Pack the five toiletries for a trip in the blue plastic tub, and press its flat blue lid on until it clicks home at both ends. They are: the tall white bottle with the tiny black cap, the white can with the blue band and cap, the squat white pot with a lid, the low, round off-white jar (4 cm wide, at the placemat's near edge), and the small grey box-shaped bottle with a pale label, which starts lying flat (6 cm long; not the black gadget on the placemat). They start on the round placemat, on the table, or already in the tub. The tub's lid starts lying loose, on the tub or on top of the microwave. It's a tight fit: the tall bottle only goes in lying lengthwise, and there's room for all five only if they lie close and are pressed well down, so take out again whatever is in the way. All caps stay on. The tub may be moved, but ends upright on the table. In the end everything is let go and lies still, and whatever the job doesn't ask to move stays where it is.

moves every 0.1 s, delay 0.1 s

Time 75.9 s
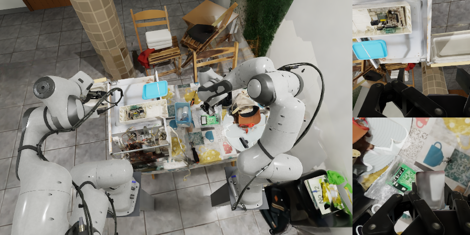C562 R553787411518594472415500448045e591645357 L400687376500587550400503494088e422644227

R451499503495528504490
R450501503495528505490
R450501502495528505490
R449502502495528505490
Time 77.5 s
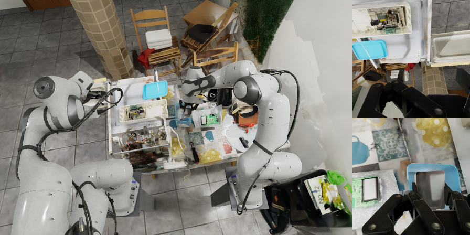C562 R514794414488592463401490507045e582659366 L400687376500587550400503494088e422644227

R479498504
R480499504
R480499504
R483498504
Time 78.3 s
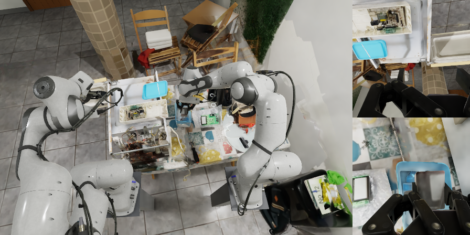C562 R509795414487592463401489508045e579661367 L400687376500587550400503494088e422644227

R491496501
R493496501
R495497500
R499498500
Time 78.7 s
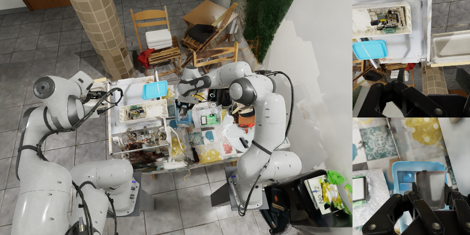C562 R507794415486592463401488509045e578661367 L400687376500587550400503494088e422644227

R502498499
R504498499
R503498499
R502498499
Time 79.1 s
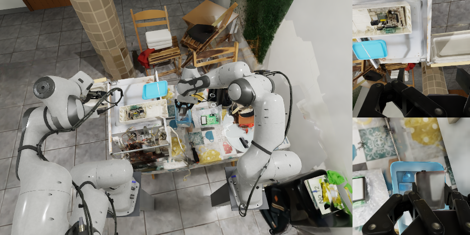C562 R507794415486592463401489509045e577661367 L400687376500587550400503494088e422644227

R501498499
R501498499
R501498499
R501498499
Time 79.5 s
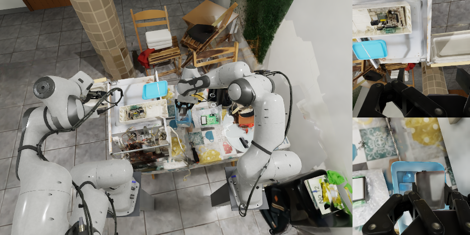C562 R507794415486592463401489509045e577662367 L400687376500587550400503494088e422644227

R501498499
R500507498
R498515496
R497524494
R495532493500499500490
R493538494
R490541496
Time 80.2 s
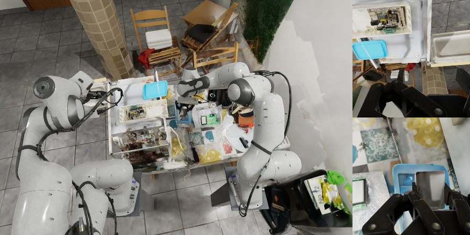C562 R507798412487591461401489508045e577664368 L400687376500587550400503494088e422644227

R490538500503500501490
R490535502503500501490
R492531504503500501490
R493529505503500501490
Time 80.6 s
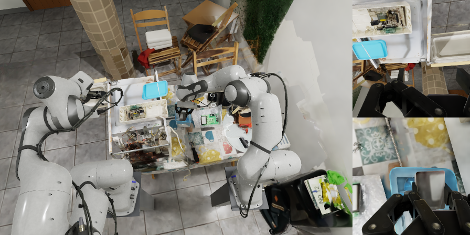C562 R506805410487591461401489508045e575667369 L400687376500587550400503494088e422644227

R493529505503500501490
R493529505503500501490
R493525505503500500490
R493520505503500500490
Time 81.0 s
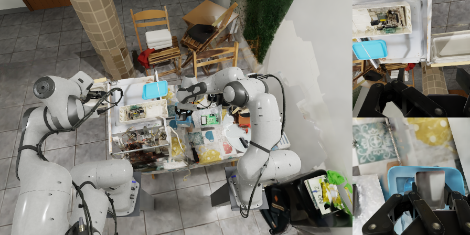C562 R506811410486591461401489508045e574671370 L400687376500587550400503494088e422644227

R494515505503499500490
R494513505503499500490
R495512505503499500490
R495512505503500500490
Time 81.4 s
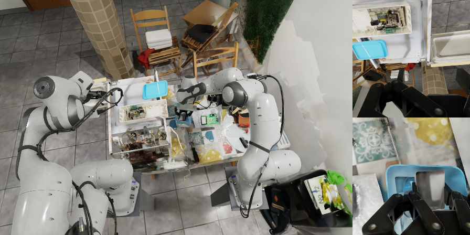C562 R506812410486591461401488508045e574672371 L400687376500587550400503494088e422644227

R496511504503500500514
R498509503502500500506
R499505502501500499506
R500502502
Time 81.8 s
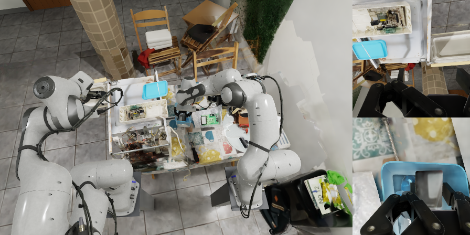C562 R505814411486592463401488507051e573674371 L400687376500587550400503494088e422644227

hold
hold
hold
hold
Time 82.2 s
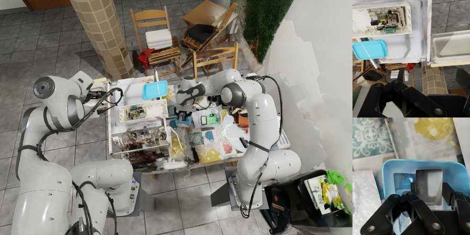C562 R505814411486592463401488507051e573674371 L400687376500587550400503494088e422644227

hold
hold
R501493500
R502485501
R503477502
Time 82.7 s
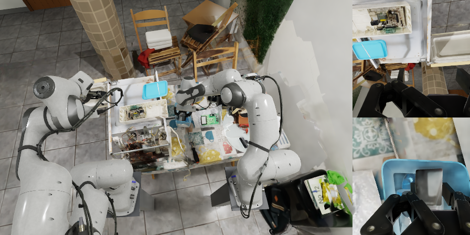C562 R504814412486592463401488508051e573674371 L400687376500587550400503494088e422644227

R504469502
R504471499
R504475496
R504482493
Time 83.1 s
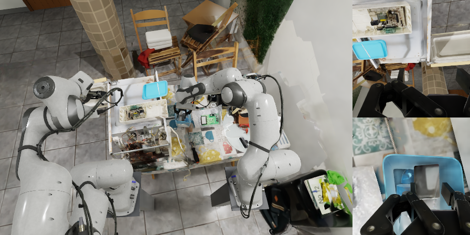C562 R504811414487593465401488507051e573672370 L400687376500587550400503494088e422644227

R504487490
R505489489
R505490490
R504491493
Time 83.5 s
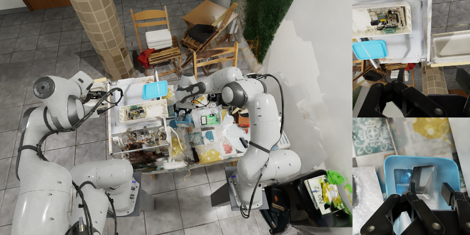C562 R505808413487592464401489507051e573670370 L400687376500587550400503494088e422644227

R503494495
R501497497
hold
hold
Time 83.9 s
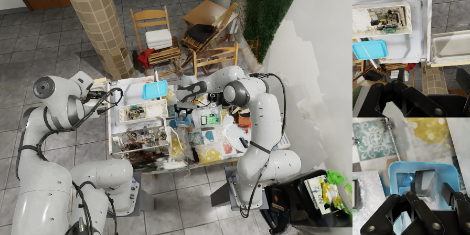C562 R506806412487592463401489508051e574668369 L400687376500587550400503494088e422644227

R498502501
R498501502
R499501502
R499501503
R499501503
R499501503
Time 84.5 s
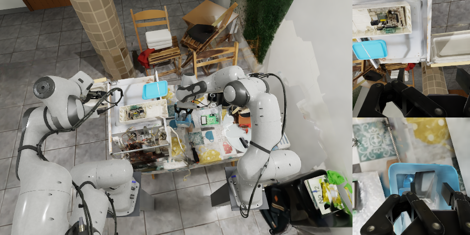C562 R506806412487592463401489508051e574668369 L400687376500587550400503494088e422644227

R499502503
R499502503
R502489505
R506477508
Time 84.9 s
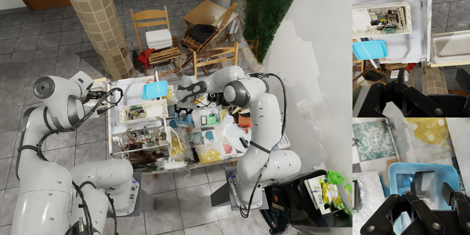C562 R506806412487592463401489508051e575667369 L400687376500587550400503494088e422644227

R510464509
R514454509
R524455504
R533461498500500499500
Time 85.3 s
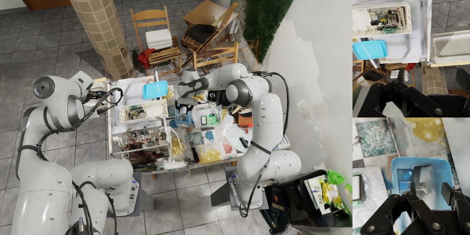C562 R508796417485592464401487508051e577662367 L400687376500587550400503494088e422644227

R543475490500501498500
R550486483
R553493480501501497500
R553496481502502497500
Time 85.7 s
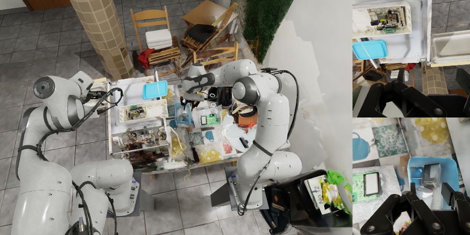C562 R518790417486592464401488509051e582656364 L400687376500587550400503494088e422644227

R552497483503502498500
R552496484503502498500
R552497484504502497500
R552497484504502497500
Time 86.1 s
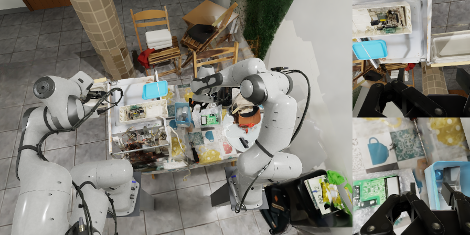C562 R534790413486593465401490511051e588649361 L400687376500587550400503494088e422644227

R551498483504502497500
R550499482504502497500
R550500481504503498506
R549501480504503498506
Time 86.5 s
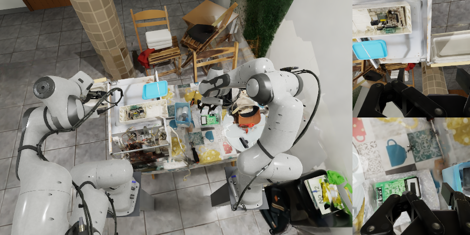C562 R549791410487593467401491513052e593645357 L400687376500587550400503494088e422644227

R549503479504503498500
R548504479503503497500
R547505478503503497500
R545505478503502497500
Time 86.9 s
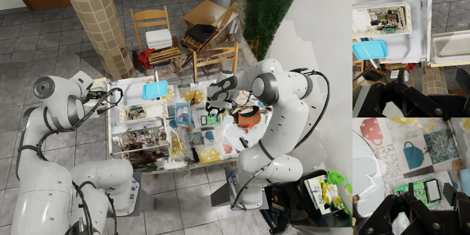C562 R563793405488594468402493517057e597641354 L400687376500587550400503494088e422644227

R544506478504502498500
R544507477504502498500
R544508477504503497500
R544509476503503497500
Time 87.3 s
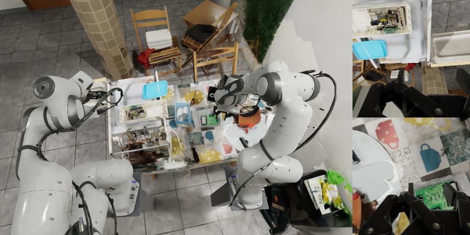C562 R576797399488595470402494520057e601640352 L400687376500587550400503494088e422644227

R544509476503503497500
R544509477503502497500
R544509477504502497500
R544509477504501497500
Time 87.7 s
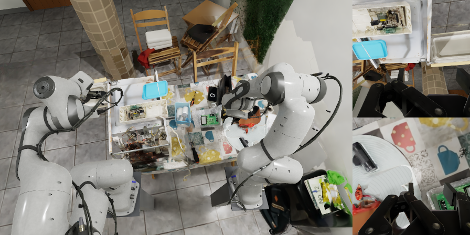C562 R589801393488595472403495525057e605639351 L400687376500587550400503494088e422644227

R544509477503501497500
R544509477503501497500
R544509478503501496500
R543510478503501496500
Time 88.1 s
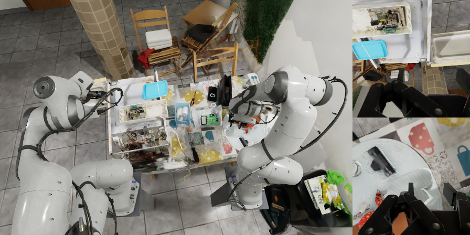C562 R602804387488596474404496529057e609639350 L400687376500587550400503494088e422644227

R542511478503501497500
R542512478503501497500
R542514478503501497500
R542516478502501497500
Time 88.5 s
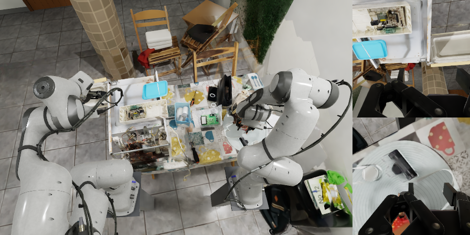C562 R613806381489597476405497532057e613640349 L400687376500587550400503494088e422644227

R541517479502500498500
R541518479502500498500
R539518481502500498500
R535517483502500498500
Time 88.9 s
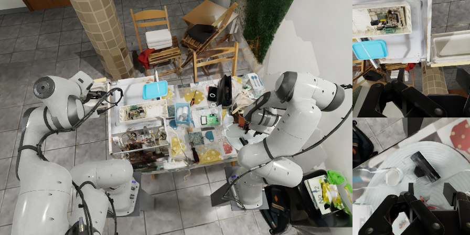C562 R628810374490597478407499535057e619642349 L400687376500587550400503494088e422644227

R528515486
R518511492
R515510494502499499500
R513509496
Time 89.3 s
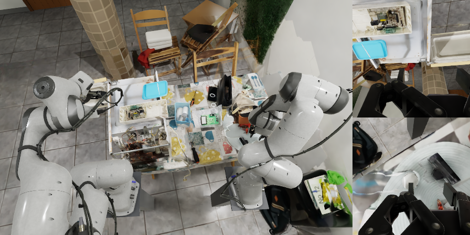C562 R635813370491597478407499537057e623644349 L400687376500587550400503494088e422644227

R514509496
R513509496
R513509497
R512509498501498498500
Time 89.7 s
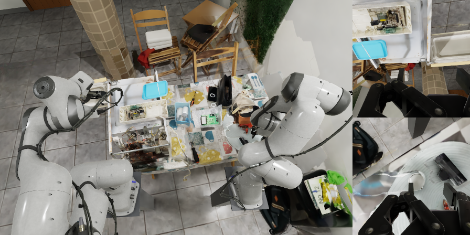C562 R638813369490597479408499538057e625644348 L400687376500587550400503494088e422644227

R512509498
R511509498
R509508499
R506507500
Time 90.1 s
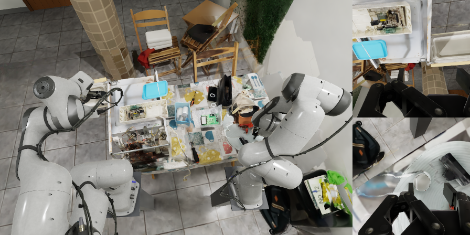C562 R640814368491597479408500539057e626645348 L400687376500587550400503494088e422644227

R505506501
R504506502
R504506502
R504506502
R503506501
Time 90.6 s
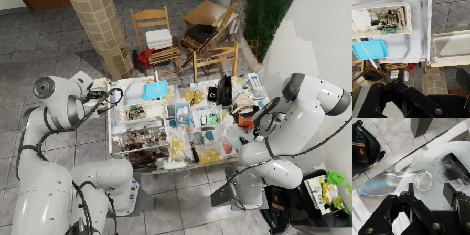C562 R641815368492598480407500537057e626646349 L400687376500587550400503494088e422644227

R502504501
R500502501
R500501501
hold
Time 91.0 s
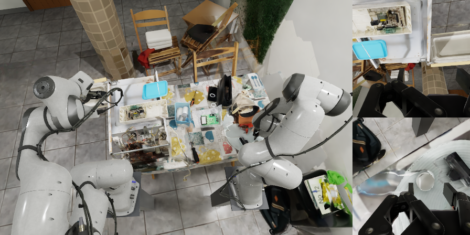C562 R642816368492598480407500536057e627647349 L400687376500587550400503494088e422644227

hold
hold
hold
hold
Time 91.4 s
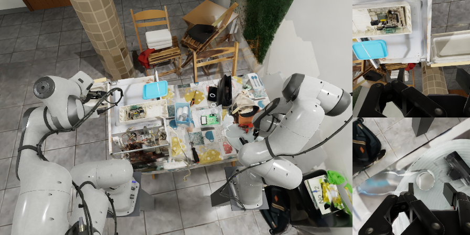C562 R642816368492598480407500536057e627647350 L400687376500587550400503494088e422644227

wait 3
R498509499
R498519498
R498526497
R498530497
R500532498
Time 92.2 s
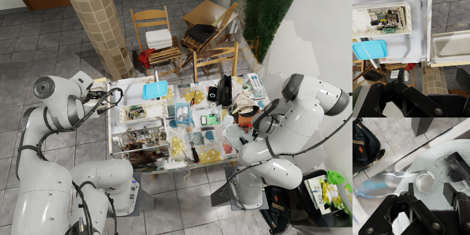C562 R641820367492598480407500537057e628650351 L400687376500587550400503494088e422644227

R501531499
R502523500
R502515500
R502508501
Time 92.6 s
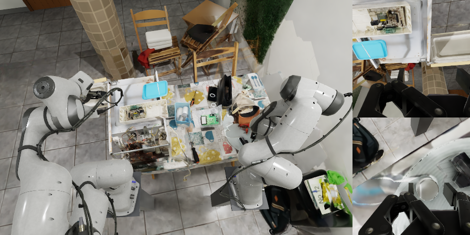C562 R640827366492598480407499537057e631656355 L400687376500587550400503494088e422644227

R502504501
R502502501
R502501500
R501501500500500499460
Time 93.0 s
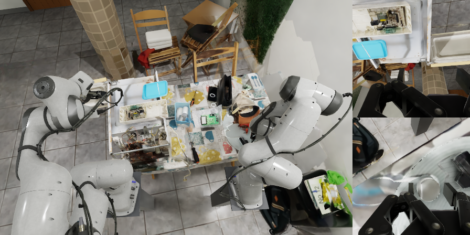C562 R641828367492598480407500537057e631658356 L400687376500587550400503494088e422644227

R500501500500500500460
R500501500500501500460
R500501500500501500460
R500501500500501500466
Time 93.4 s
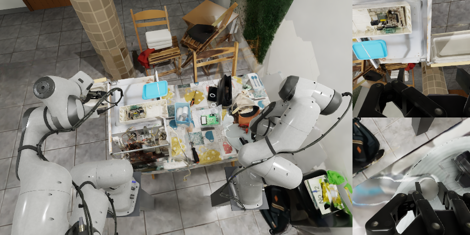C562 R641828367492598480407500537034e630658356 L400687376500587550400503494088e422644227

R500501500500500500467
R500501500500500500467
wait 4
R500488500
R500475500
R499461500
R497447500500501500490
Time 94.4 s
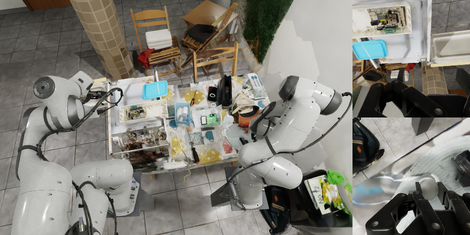C562 R641827368493598481407501537034e629655355 L400687376500587550400503494088e422644227

R487440501499503501490
R478438503499505502490
R466445507498508502490
R457452510498510502490
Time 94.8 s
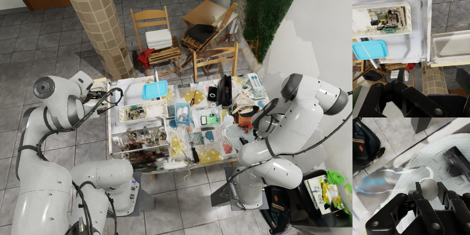C562 R639815371493598482408501540034e625647350 L400687376500587550400503494088e422644227

R453460512498512502490
R451464512498512502490
R452467512498512502490
R454467512498512502490
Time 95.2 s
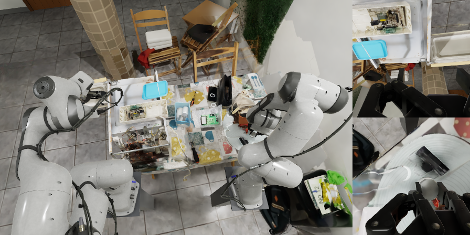C562 R627808377490598483414500550034e618640347 L400687376500587550400503494088e422644227

R455467512498512502490
R456467512498513502490
R456466512498513502490
R456467512498512502490
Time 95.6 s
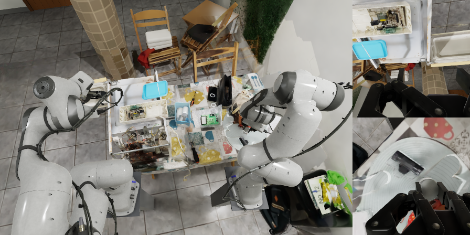C562 R615803384487598484420500561034e612637346 L400687376500587550400503494088e422644227

R456467512498512501490
R456468512498512501490
R455469513498512502490
R455471514498512502490
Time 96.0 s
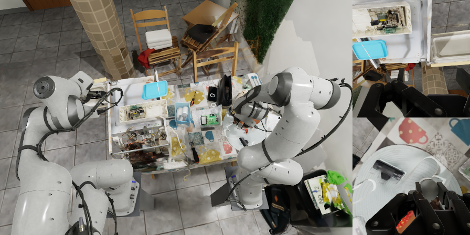C562 R602797389486598486428500570034e606634344 L400687376500587550400503494088e422644227

R456472515498512502490
R456474515498513502490
R455476515498513502490
R455477515498513502490
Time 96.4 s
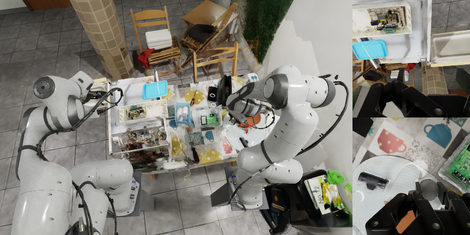C562 R591794395484598487436499577034e602632343 L400687376500587550400503494088e422644227

R454479515498512503490
R454480515498512503490
R454481515498512503490
R454483515498513503490
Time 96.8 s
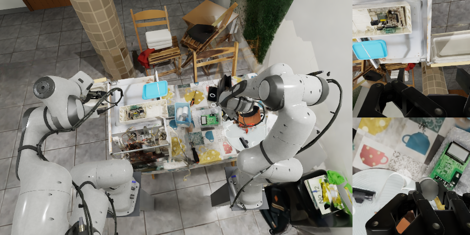C562 R577790402481598491447498585034e596632343 L400687376500587550400503494088e422644227

R453486515497513503490
R453489515497512503490
R452492515497512503490
R452495516497512503490
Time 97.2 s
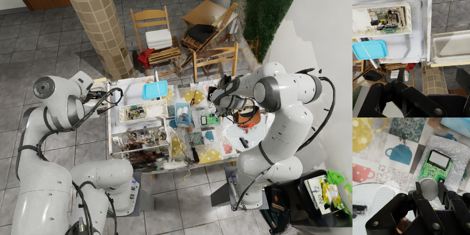C562 R564788407480598493458498591034e591633344 L400687376500587550400503494088e422644227

R452498516497512503490
R452500517498513504490
R453501518498513504490
R453502520499513503490
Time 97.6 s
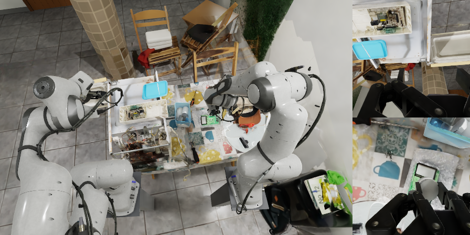C562 R552788411478597494468498595034e587635347 L400687376500587550400503494088e422644227

R453502521499512503490
R453502521499512503490
R455503521499513503490
R456503522499513502490
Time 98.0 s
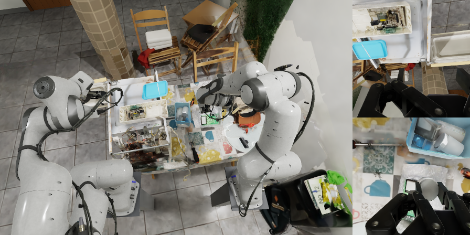C562 R538789416475597496480498598034e582639350 L400687376500587550400503494088e422644227

R456503522499513502490
R456503523500512502490
R455503523500510502490
R456504523500509502490
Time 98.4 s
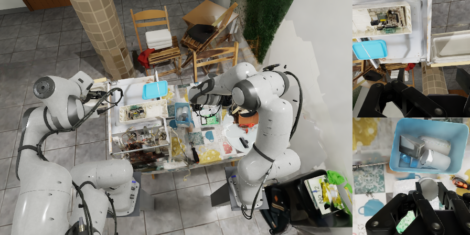C562 R525791422474597499491498600034e575643353 L400687376500587550400503494088e422644227

R469502518499506502490
R472503517499504502490
R475503516499503501490
R475502515
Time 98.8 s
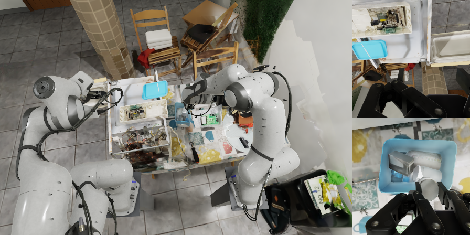C562 R514793427473596502497498600034e569649356 L400687376500587550400503494088e422644227

R480500511
R482499508
R485498507
R487497506
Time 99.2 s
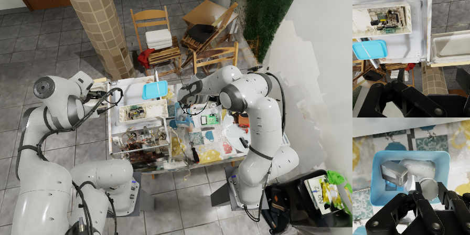C562 R508795430473596503499496600034e566652357 L400687376500587550400503494088e422644227

R489497505
R490497504
R491497504
R491497504
